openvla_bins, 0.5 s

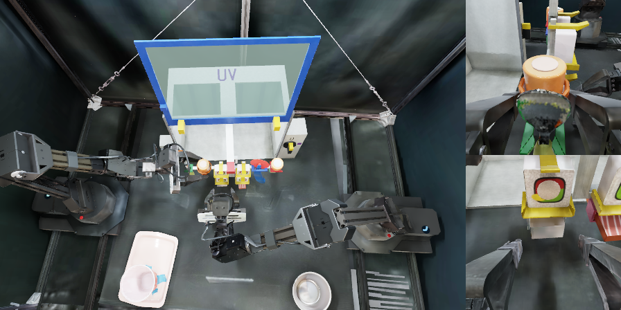R -35 123 954, 0 -74 68, 100 -1 -1, 54. L -92 43 902, 96 1 28, 11 91 -40, 44. Camera 1000, 1 -39 -92

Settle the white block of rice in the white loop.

126 117 138 126 122 128 226 128 128 128 128 128 128 0
